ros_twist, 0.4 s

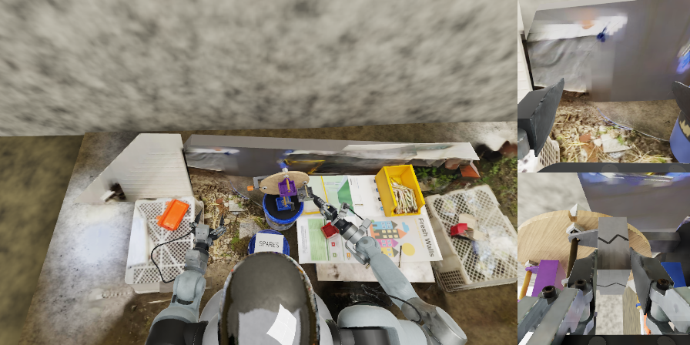R 489 -213 153, 75 66 3, 3 1 -100, 26. L 412 207 200, 95 -14 -29, -15 -99 0, 86. Camera 59 8 1267, 44 1 -90, -1 -100 -2

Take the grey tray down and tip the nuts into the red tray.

right_twist: {linear: {x: -0.068, y: -0.016, z: 0.011}, angular: {x: -0.20, y: -0.01, z: 0.01}}
right_gripper: {position: 0.015}
left_twist: {linear: {x: 0.000, y: 0.001, z: 0.000}, angular: {x: 0.00, y: 0.00, z: -0.01}}
left_gripper: {position: 0.018}
